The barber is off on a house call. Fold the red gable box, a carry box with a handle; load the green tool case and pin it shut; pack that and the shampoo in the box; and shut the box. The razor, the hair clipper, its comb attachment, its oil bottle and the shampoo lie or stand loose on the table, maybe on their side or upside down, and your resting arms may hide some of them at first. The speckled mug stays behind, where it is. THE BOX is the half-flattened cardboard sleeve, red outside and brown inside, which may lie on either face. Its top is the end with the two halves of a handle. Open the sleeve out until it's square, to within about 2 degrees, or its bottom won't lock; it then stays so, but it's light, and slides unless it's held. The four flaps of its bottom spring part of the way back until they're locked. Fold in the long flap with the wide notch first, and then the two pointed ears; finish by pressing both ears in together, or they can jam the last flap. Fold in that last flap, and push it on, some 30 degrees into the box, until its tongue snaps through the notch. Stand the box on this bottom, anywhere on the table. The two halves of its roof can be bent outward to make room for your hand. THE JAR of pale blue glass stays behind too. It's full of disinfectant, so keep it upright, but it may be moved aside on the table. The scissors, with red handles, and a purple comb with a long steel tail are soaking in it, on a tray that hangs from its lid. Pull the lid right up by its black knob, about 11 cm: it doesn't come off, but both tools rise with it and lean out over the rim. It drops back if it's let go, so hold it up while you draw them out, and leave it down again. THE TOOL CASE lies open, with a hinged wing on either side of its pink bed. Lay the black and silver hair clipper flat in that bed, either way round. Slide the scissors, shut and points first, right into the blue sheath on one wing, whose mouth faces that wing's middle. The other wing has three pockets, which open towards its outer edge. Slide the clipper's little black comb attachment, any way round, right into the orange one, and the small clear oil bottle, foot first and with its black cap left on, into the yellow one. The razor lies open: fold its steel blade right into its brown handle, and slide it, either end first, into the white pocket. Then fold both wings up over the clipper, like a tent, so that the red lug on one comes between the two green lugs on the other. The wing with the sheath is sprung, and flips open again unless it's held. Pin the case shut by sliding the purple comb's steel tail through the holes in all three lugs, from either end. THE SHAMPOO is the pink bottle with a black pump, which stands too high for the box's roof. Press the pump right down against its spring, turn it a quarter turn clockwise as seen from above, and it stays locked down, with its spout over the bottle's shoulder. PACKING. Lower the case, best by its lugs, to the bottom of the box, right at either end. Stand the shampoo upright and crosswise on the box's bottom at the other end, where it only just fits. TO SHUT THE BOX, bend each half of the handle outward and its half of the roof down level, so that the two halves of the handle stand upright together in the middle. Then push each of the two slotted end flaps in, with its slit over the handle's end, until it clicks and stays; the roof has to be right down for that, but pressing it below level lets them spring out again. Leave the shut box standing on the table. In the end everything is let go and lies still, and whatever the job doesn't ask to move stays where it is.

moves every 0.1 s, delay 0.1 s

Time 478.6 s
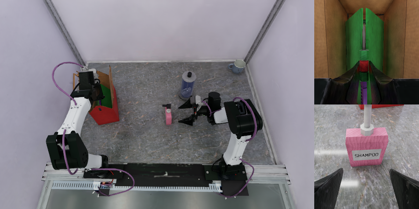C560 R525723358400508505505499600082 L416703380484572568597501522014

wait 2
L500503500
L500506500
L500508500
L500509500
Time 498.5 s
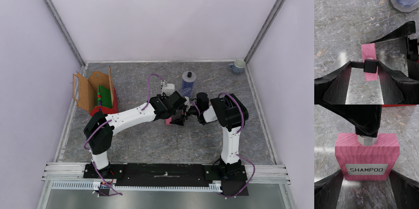C560 R512730359400509496496499600078 L508709363508569572599501488044

L505509501497530502490
L505509501497531503490
L505509501497531503490
L505509500497532503490
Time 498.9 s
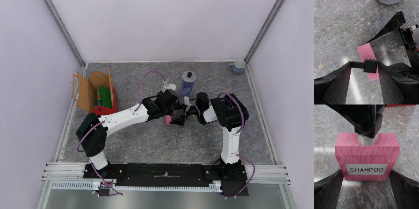C560 R512730359400509497497500600078 L509709364527569567593500463044

L505509500497532503490
L505509499498532503490
L505509498498532502490
L504509498498532502490
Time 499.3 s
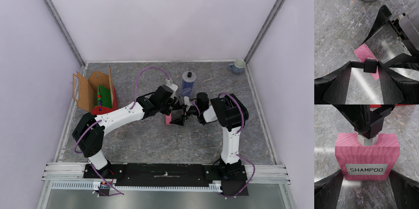C560 R512730359400509497497500600078 L511709364544570556579501438044

L504509498498532502490
L504509497498532502490
L504509497498531502490
L504510497498531502490
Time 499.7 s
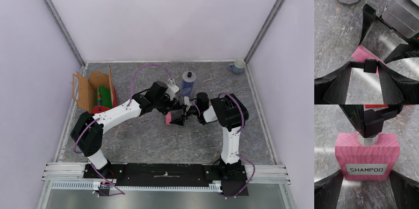C560 R512730359400509497497500600078 L512709364558569542558500419044

L505510497498531503490
L504510497497532503490
L504510496497532503490
L503509496498532503490
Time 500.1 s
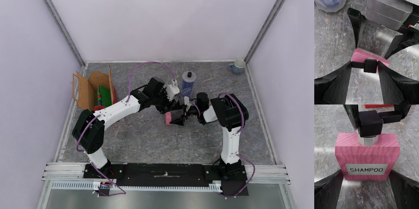C560 R512730359400509497497500600078 L513709363567569525534501406044

L502509496498531503490
L502509496498531503490
L501509496498531503490
L500510496498524502490
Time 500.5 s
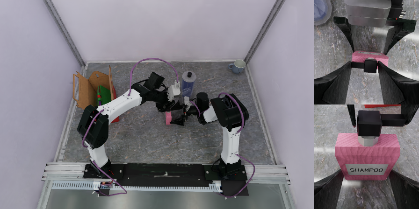C560 R512730359400509497497500600078 L515709362571570506509500400044

L498510496499518501490
L497510496500512501490
L497509497500510501490
L498509497500509502490
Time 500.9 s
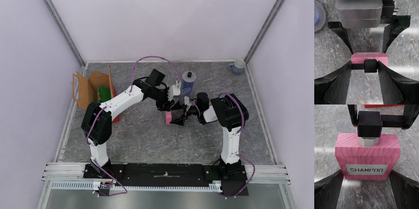C560 R512730359400509497497500600078 L515709362571570501501500400043

L498509497499509502490
L498509497499508502490
L497508496500507501490
L497508496500506501490
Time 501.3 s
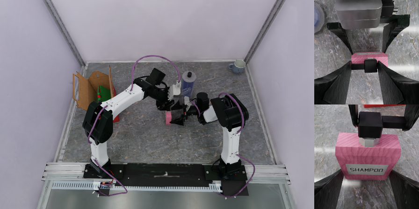C560 R512730359400509498498500600078 L515709362571570497498498400044

L497508496501505502490
L498508496501504502490
L498508496501504502490
L498508496500503502490
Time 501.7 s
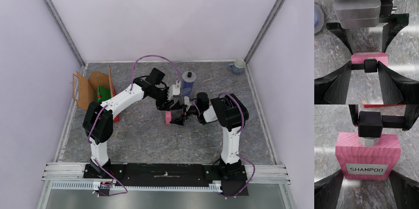C560 R512730359400509498498499600078 L515709362572570497497499400044

R500500498 L498508496500503502490
R499500498 L498508496500503502490
R500500498 L498508496500503502490
R500500498 L498508496500503502490
R500500498 L498508496500503502490
R500500498 L498508496500503502490
R500500498 L498508496500503502490
L498508496500503502490
L498508496500503502490
L498508496500503502490
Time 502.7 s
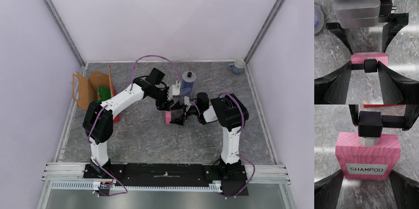C560 R512730360400509498498499600078 L515709362572570497496499400044

L498508496500503502490
L498508496500502502490
L498508496
L498508496
